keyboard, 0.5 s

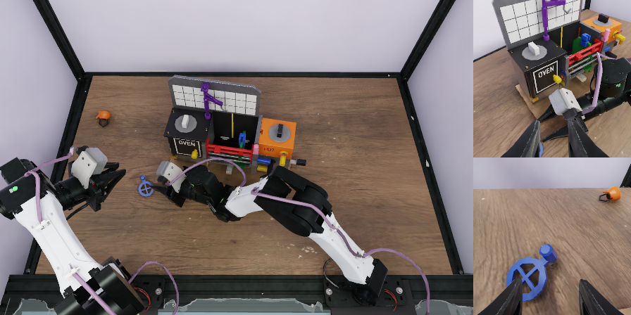R -218 928 475, -87 28 40, 37 -14 92, 39. L -262 712 391, 65 37 66, 71 0 -70, 20. Camera 979, 1 86 51, 100 -1 0

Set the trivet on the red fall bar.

R> a31 f2 w3 i6 e10 l11 L> x1
